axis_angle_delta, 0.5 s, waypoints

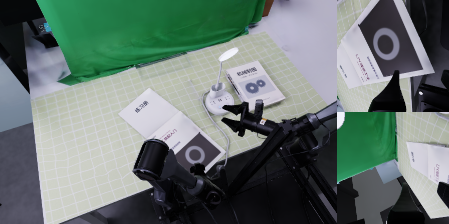R 184 -3 206, 76 57 -30, -42 8 -90, 52. L 28 165 58, 53 -7 -85, -84 9 -53, 70. Camera -208 366 1040, 49 -17 -86, -33 -94 0

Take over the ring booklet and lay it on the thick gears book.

right position: 0.0 0.5 0.0; rotation: 0.31 0.93 0.20 0.3; gripper: 5.1
left position: 0.1 2.0 -2.7; rotation: 0.15 -0.98 0.14 13.8; gripper: 7.0
